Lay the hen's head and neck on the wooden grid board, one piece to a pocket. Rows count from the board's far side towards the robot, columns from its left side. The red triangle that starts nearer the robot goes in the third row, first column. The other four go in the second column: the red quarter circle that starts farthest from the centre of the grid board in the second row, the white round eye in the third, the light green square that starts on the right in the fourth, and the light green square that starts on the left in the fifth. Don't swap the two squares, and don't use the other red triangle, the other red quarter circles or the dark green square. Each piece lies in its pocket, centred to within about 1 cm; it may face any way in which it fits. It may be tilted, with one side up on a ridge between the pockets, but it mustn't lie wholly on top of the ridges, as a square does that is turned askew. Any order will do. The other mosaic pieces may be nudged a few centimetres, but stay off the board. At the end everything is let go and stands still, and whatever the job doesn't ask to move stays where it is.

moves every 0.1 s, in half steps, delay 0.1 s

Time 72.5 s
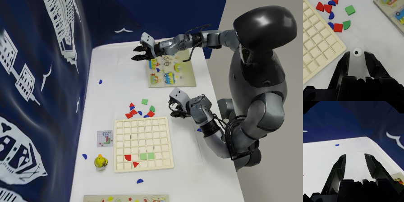C556 R477687443410538519518493598045e564664441 L524713376454582533557500582035e560682328

L494510499
L496510499
L496512499
L496512499
L497512497
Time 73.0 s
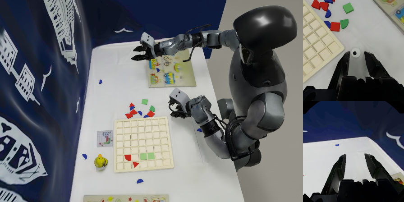C556 R477687443410538519518493598045e564664441 L524715377454582533557499582035e561682327

L497512495
L497510495
L495506497
L495502497
L497500495
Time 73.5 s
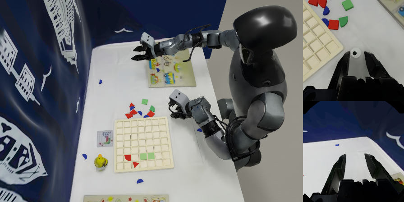C556 R477687443410538519518493598045e564664441 L524717377453582533557499582035e561682327

L497500495
L497500495
L497500497
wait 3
L498500498500498500481
L498500498500498500481
L500470500505500505488
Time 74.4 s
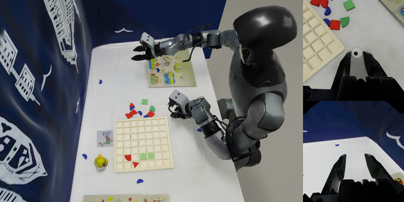C556 R477687443410538519518493598045e564664441 L523717376453582533556500583025e561682327

L502440502510500510495
L503416503513502515495
L505412503513502515495
L507440506510504510505
L505468507507504504500
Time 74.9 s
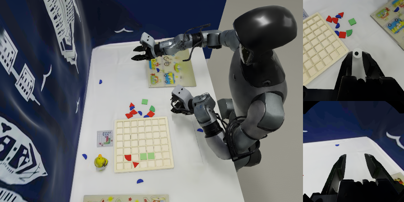C556 R477687443410538519518493598045e564664441 L522704376445575537556500583022e561682327

L503492505
L503496505
L503498505
L503498503
L502498502
L503498503
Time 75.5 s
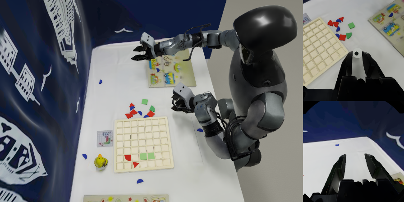C556 R477687443410538519518493598045e564664441 L522703376445574538556499583022e560682327

hold
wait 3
L493504494498496500500e498500500
L472514479495488497500e493496494
L443528454492474492500e485490486
L413540423491462488500e479484477
